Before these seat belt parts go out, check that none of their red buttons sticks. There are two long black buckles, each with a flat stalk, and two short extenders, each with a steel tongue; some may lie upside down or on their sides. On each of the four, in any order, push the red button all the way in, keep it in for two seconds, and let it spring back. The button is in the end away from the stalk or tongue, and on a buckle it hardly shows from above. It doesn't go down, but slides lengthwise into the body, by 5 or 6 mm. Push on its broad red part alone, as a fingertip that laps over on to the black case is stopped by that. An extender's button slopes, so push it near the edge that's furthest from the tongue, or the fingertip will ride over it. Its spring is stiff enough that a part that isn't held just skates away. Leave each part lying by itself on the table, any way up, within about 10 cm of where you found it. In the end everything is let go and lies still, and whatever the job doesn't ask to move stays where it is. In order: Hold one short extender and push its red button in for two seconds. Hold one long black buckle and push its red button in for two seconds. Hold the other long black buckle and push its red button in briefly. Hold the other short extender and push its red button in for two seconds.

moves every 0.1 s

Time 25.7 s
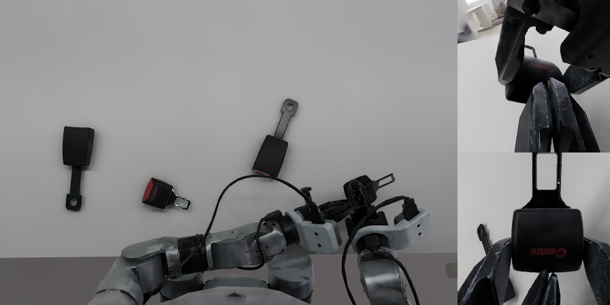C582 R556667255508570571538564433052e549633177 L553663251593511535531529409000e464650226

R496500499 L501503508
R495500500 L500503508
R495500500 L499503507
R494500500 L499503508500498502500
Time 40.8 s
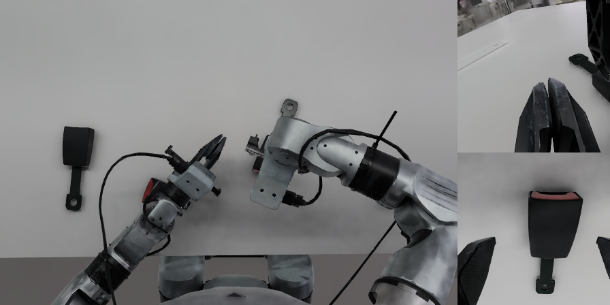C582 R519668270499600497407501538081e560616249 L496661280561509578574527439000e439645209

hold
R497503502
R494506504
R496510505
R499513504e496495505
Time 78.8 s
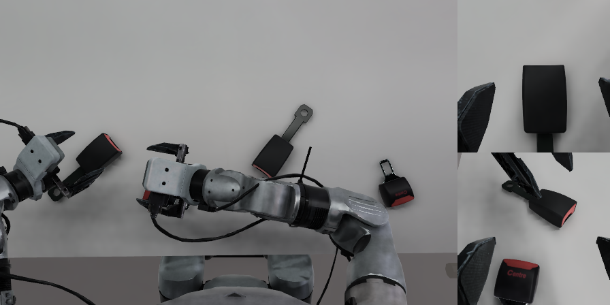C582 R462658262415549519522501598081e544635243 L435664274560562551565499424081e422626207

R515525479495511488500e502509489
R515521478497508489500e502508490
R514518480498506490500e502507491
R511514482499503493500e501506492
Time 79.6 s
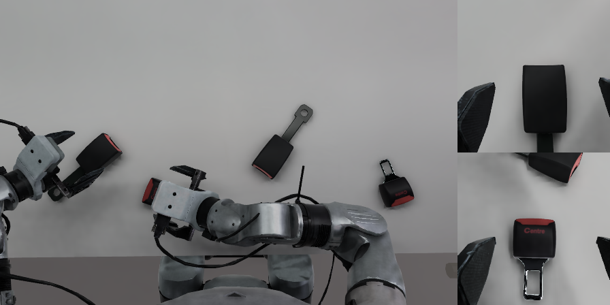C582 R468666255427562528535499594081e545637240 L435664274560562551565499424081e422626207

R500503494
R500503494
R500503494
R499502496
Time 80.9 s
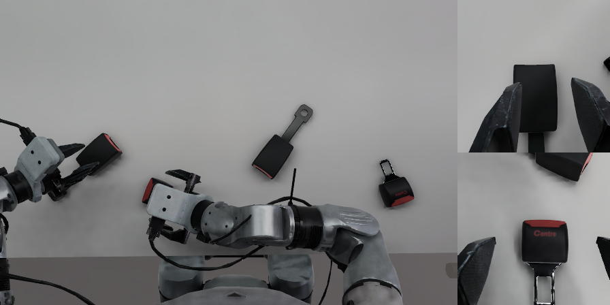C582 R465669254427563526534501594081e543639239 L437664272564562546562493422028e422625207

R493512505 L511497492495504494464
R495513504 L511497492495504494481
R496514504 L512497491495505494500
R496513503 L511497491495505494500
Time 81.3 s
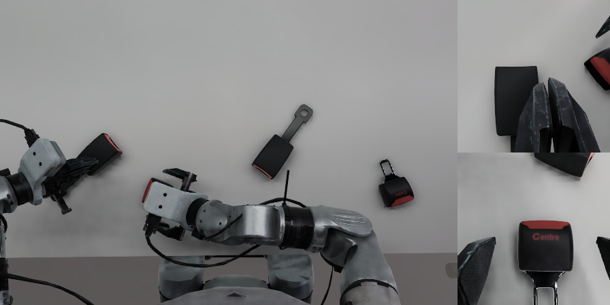C582 R464673255427563527535501594081e541639238 L440663269569561539558485420000e422625207

R496514503 L512497491495505494500
R496513503 L512497492495505494500
R497512503 L512496492495505494500
R497509503 L511496492495505494500
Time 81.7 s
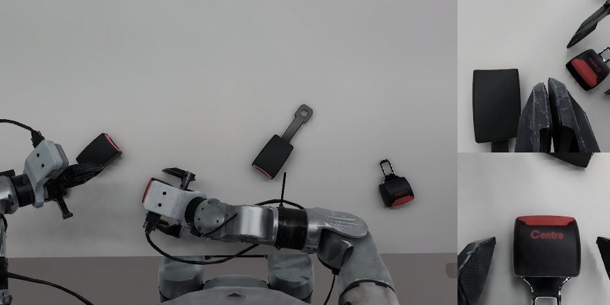C582 R462678255427563527535501594081e540640237 L443663266575559531553476419000e421624208

R498506502 L511497491495505493500
R498504501 L512497491495505493500e497493503
R499502501501500500460 L511497492494505494500e496491504
R499500501501500500460 L511497492495504494500
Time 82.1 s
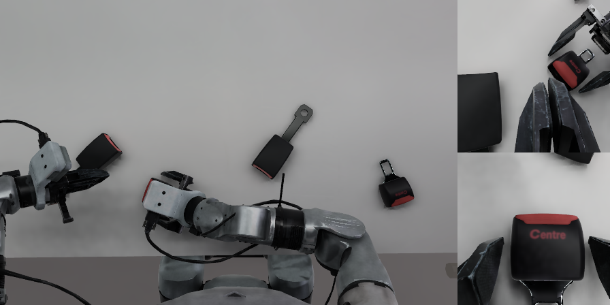C582 R462679255427563527535500594060e539640237 L446662263580556523546468417000e420622209

R499500501501500501460 L512498491495504493500
R499500501501500501460 L511497491495504493500
R500500501501500500460 L511497491494505493500
R500500501500500500460 L511497491494505494500
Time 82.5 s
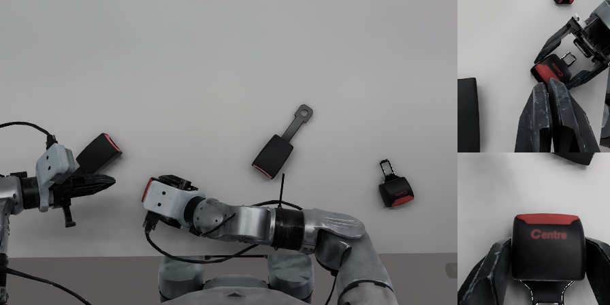C582 R462679256427562527535500594052e539640237 L449661260584551515540460418000e420622209

L511497491494504494500e498493504
L510497491494504494500e497492504
R500494500 L512497492495505493500
R501488500 L512498492495504493500
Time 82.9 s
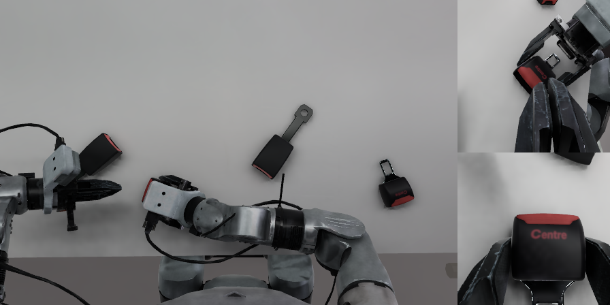C582 R462679255427563527535500594052e540640237 L452660257588547507533452419000e420620211

R502483500501496502490 L511499492495504494500
R502480501502493505490 L512500492495503494500
R504483500503489507490 L512502494497503495500
R503483499503488509490 L510503496498502497500e499497503
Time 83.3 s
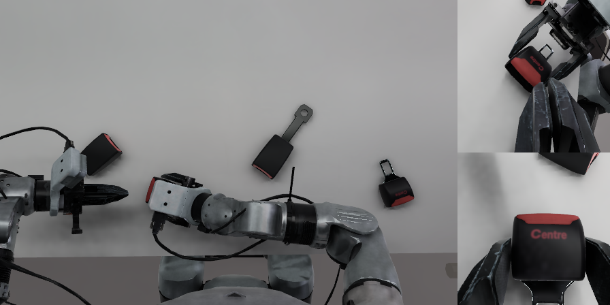C582 R465675256423560522527499596052e543638239 L455661255590543502528446420000e420621211

R501485498503489508490 L508503498e499495504
R498488498502493506490 L506502499
R499490499502494505490 L507502499
R500491500502494505490 L505502500
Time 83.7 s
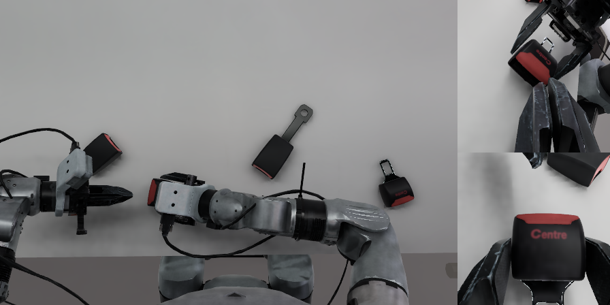C582 R465672255419556516518498598052e547636241 L457662254590543501527446421000e420620212

R501491501502494505490 L506502500
R501490500502494505490 L506502500
R502491502503494504490 L505502500
R501492501503495504490 L505502500
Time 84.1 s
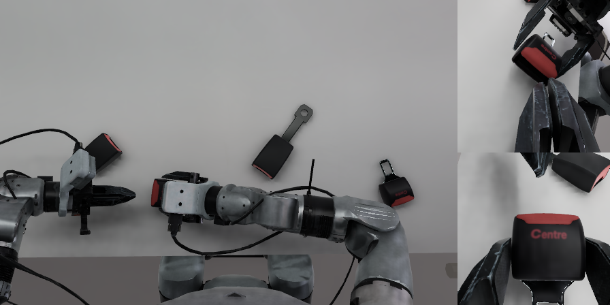C582 R467670255416552511511497599052e549635241 L458662254590543502527446421000e420620212

R499493501502497504490 L504502500e499497504
R499495502 L503501500e499496504
R499497503 L503500500
R500497502
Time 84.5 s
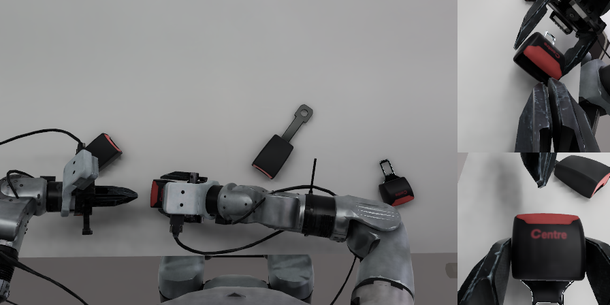C582 R466670255414551510509496600052e550634241 L458663254590543501527446420000e420619213

R500497502
R499497502
R499497501
R499498501
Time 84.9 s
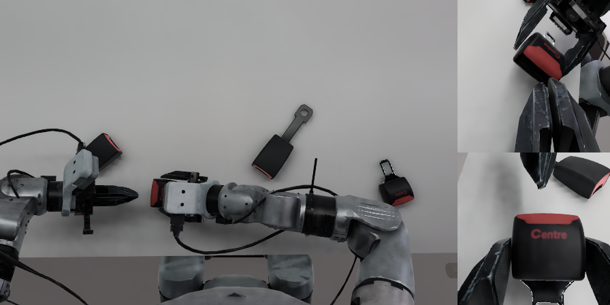C582 R466669255414550510509496600052e550634241 L459663254591542501526446420000e420619213

hold
hold
L506501502
L512503503
L512502502
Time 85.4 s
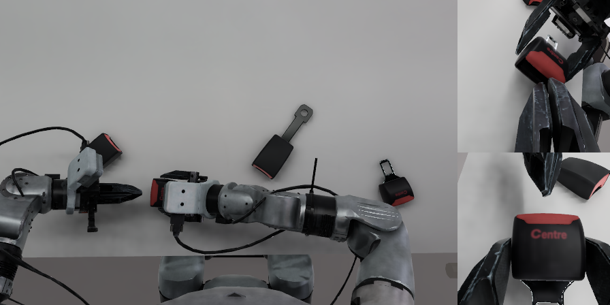C582 R466669255414550510509496600052e550634241 L461663255591542502527446420000e420620213

L511502500
L511502499
L509501498
L508501498
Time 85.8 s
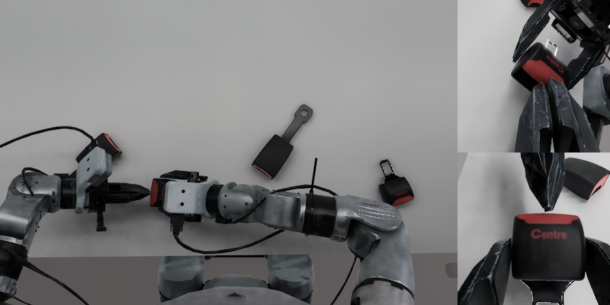C582 R466669255414550510509496599052e550634241 L464664255591542502527446420000e420621213

L508501498
L508502498
L509501497
R499498499 L509501497
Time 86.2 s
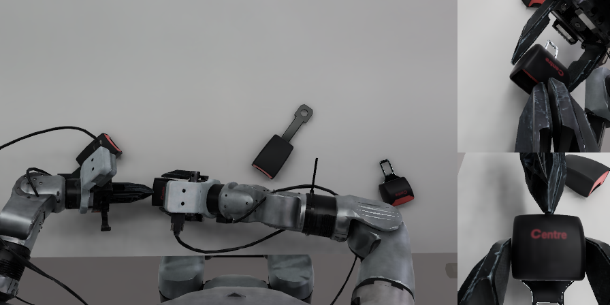C582 R467670255414551510509496599052e550634241 L465664255590543503528446420000e420621213

R499498499 L509501497
R498498499 L509501497
R498498499 L507501496
R498497499 L506500496
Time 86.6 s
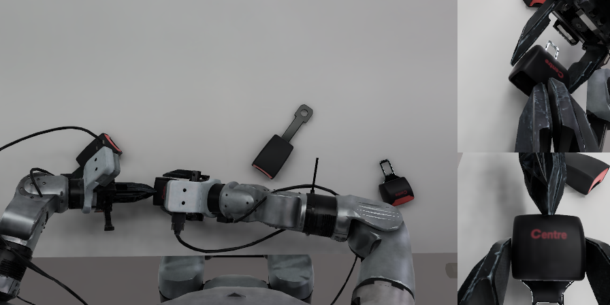C582 R467670256415551511510496599052e550634241 L466665256590544503529447421000e420621213

R497497498 L506500496500502498500
R497497498 L506500496500502498500
R497497499 L506500496499502498500
R498497499 L506499496499502498500
R498497499 L506499496499502498500
R498497499 L506499496499502497500
R498497499 L506499496499502497500
R498497499 L506499496500502498500
R498497499 L506500496
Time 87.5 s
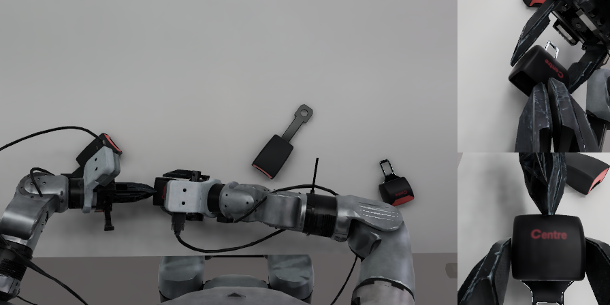C582 R467670256415551510510496599052e550634241 L466665256590544503529446421000e420621213

R498497499 L506499496
R498497499 L506499496
R498497499 L506500496
R498497499 L506500496499502498500
R498497499 L506499496499502498500
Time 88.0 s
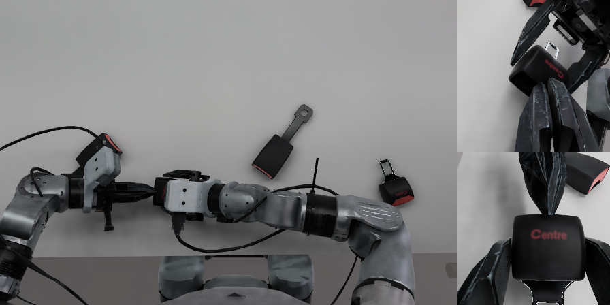C582 R467670256415551511510496599052e550634241 L466665256590544503529447420000e420621213

R498497499 L506499496499502498500
R498497499 L506499496500502497500
R498497499 L506499496500502497500
R498497499 L506499496
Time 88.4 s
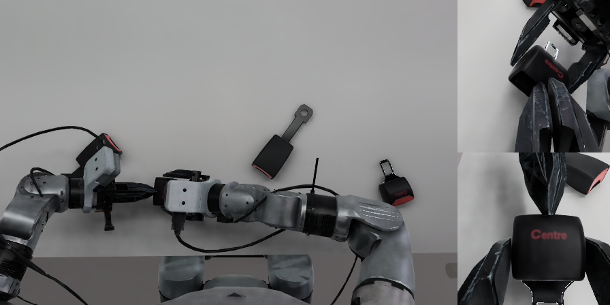C582 R467670256415551511510496599052e550634241 L466665256590544503529447420000e420621213

R498497499 L506500496
R498497499 L506500496
R498497499 L506500496
R498497499 L505500496
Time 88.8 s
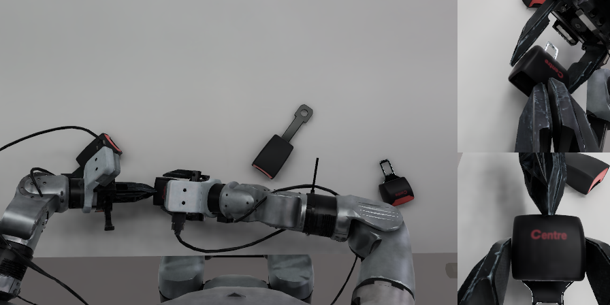C582 R467670256415551511510496599052e550634241 L466665256590543503528447420000e420622213

R497497498 L506499496
R498497498 L506500496
R498497499 L506500496
R497497498 L505499496
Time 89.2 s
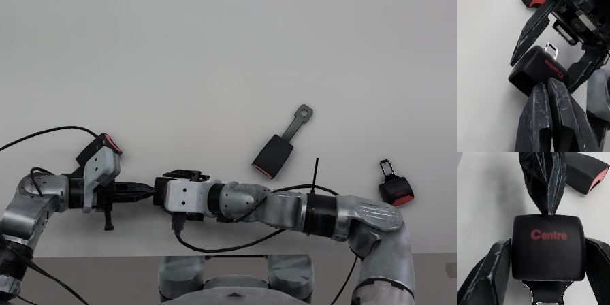C582 R467670256415551511510496599052e550634241 L466665256590543503528447420000e420622213

R497497499 L506500496
R498497499 L506500496
R498497499 L506499496
R497497499 L505500496
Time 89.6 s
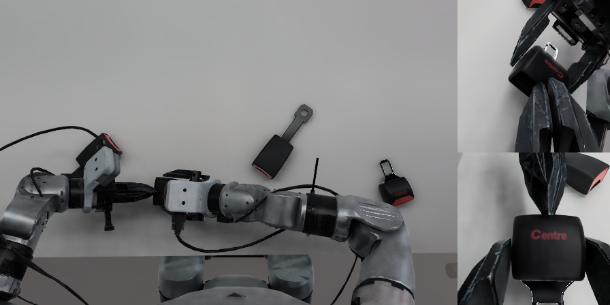C582 R467670256415551511510496599052e550634241 L466665256590543503528447420000e420622213

R498497499 L506500496
R498497499 L500499496
R497497499 L495498496
R498498499 L491498497
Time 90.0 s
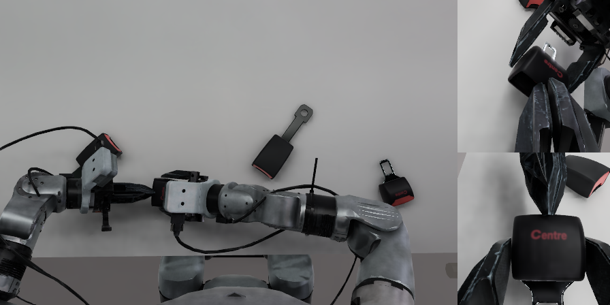C582 R466669255414550510509496600052e550634241 L465664255591542502526446420000e420621213

L488499499
R502501501 L486499500
R503503502 L485499500
R504511502499501493490 L488494500
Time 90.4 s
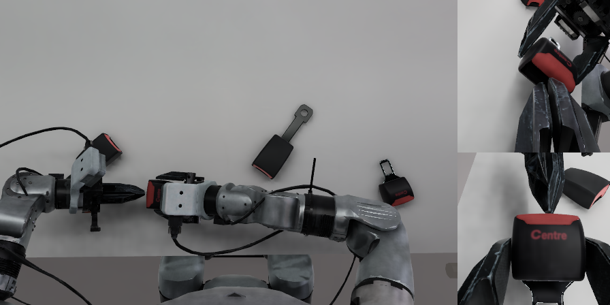C582 R465667254412547509508496600052e549634241 L461664255591541501526445420000e420621214

R505519502497501489490 L491490501
R504523501496500487490 L495486501500500501540
R504524501495500487490 L499485499500500500540
R505524500496501488490 L501484499500500500540
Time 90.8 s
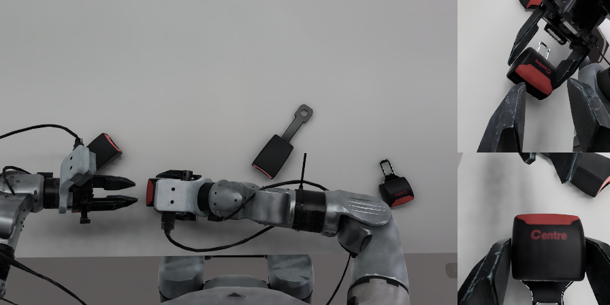C582 R464672255418556507507498600052e546634243 L458660255591542501527446420037e419617213

R506525499496501490490 L501484500500500499540
R506522500497501493490 L501489501500500499539
R506518501498500495490 L501495500500500499524e498491503
R506514500499500497490 L501498499500500500509e499493503
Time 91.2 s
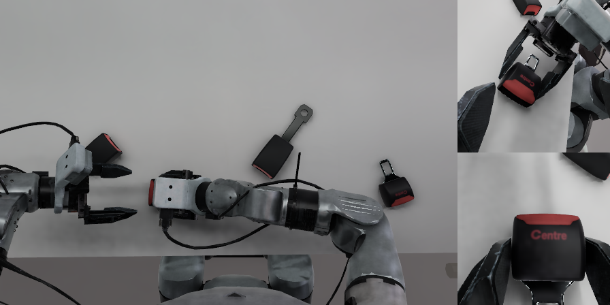C582 R464676255421561506507500600052e544635244 L459656256591542502527446420080e418614213

R505512499
R505510499500501497514
R505509499500501497513
R507503498500500497529
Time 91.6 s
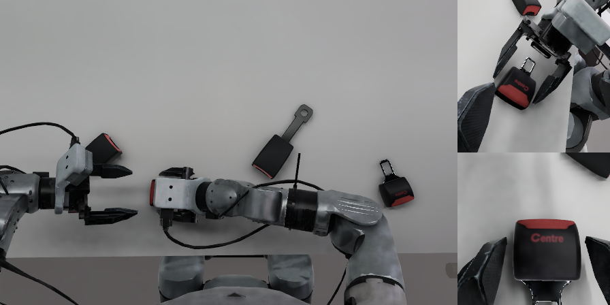C582 R464677255421560506507500600063e544635243 L459656255591542502527446420081e418613213

R508498498499500497520
R509494498499500496510
R509491500499501497500
R509491501499501497500
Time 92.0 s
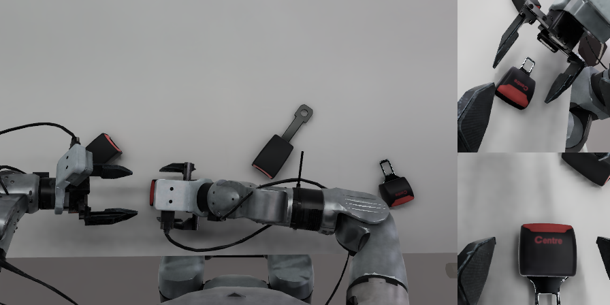C582 R465672254420560505506499600081e545633244 L459656255591542502526446420081e418613213

R508491500499501497500
R506492500499501497500
R506493501499501497500
R506496502499501497500
